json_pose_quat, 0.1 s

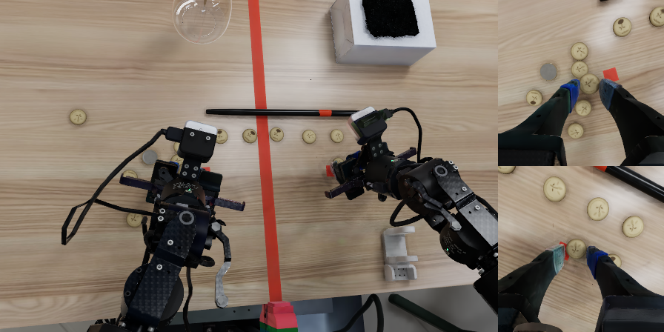R 300 -130 14, 36 16 -92, 40 -92 0, 23. L 288 134 37, 52 -13 -84, -25 -97 -1, 23. Camera 151 201 701, 20 -24 -95, -6 -97 23
{"right": {"position": [0.300, -0.130, 0.014], "rotation": [0.040, -0.959, -0.201, -0.196], "gripper": 0.023}, "left": {"position": [0.288, 0.134, 0.037], "rotation": [0.030, 0.952, -0.123, 0.279], "gripper": 0.023}}

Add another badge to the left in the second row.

{"right": {"gripper": 0.012}, "left": {"position": [0.291, 0.107, 0.039], "rotation": [0.044, 0.947, -0.146, 0.283], "gripper": 0.012}}
